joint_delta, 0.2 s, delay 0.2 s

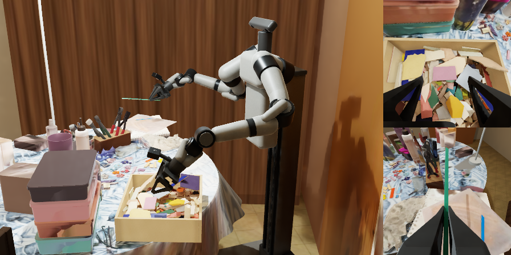R joints 36 46 66 -107 35 31 -61, 356 -555 195, 86 22 -46, 24 -97 -3, 7. L joints -25 56 -23 -93 51 38 -20, 552 309 139, 59 -36 -73, -41 -90 11, 82. Camera 880 1658 856, -30 -89 -34, -95 32 0

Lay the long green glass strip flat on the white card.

R491499443554428562633494 L524476504528498477521501
